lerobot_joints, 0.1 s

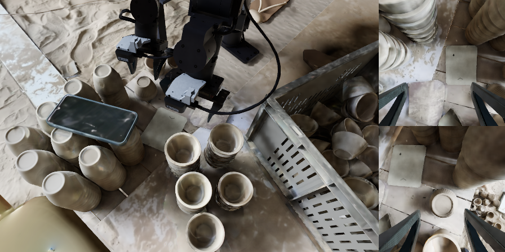R joints 54 116 84 -28 10 22, 320 173 59, 45 30 -84, 50 -87 -4, 68. L joints 26 87 62 -40 2 2, 319 363 97, 39 16 -91, 40 -92 1, 97. Camera 513 572 574, -30 -33 -89, -75 67 0
{"right_j1.pos": 53.8, "right_j2.pos": 115.6, "right_j3.pos": 84.3, "right_j4.pos": -27.6, "right_j5.pos": 10.3, "right_j6.pos": 21.5, "right_grip.pos": 69, "left_j1.pos": 26.3, "left_j2.pos": 87.1, "left_j3.pos": 61.8, "left_j4.pos": -40.2, "left_j5.pos": 1.6, "left_j6.pos": 2.1, "left_grip.pos": 99}

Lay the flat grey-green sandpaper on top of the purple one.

{"right_j1.pos": 46.5, "right_j2.pos": 108.5, "right_j3.pos": 81.1, "right_j4.pos": -27.7, "right_j5.pos": -4.5, "right_j6.pos": 21.4, "right_grip.pos": 70, "left_j1.pos": 21.5, "left_j2.pos": 87.9, "left_j3.pos": 60.1, "left_j4.pos": -37.5, "left_j5.pos": -0.4, "left_j6.pos": -2.4, "left_grip.pos": 100}
